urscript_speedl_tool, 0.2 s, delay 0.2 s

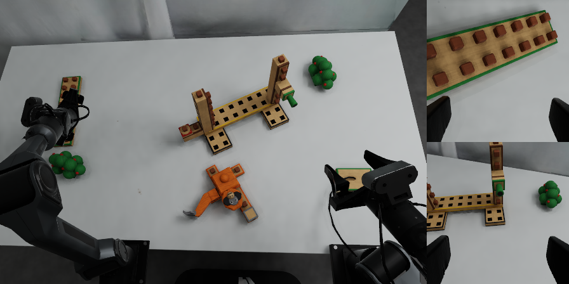R 229 605 185, -32 46 83, 94 6 33, 84. L -484 782 417, -28 78 56, 36 -45 81, 85. Camera 869, -7 93 37, 100 8 0

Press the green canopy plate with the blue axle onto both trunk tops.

speedl(in_tool([0.004, 0.000, 0.000, 0.00, 0.00, 0.00]), a=5) # right
rq_move(40) # right
speedl(in_tool([0.002, 0.002, -0.001, 0.02, 0.00, -0.01]), a=5) # left
rq_move(36) # left
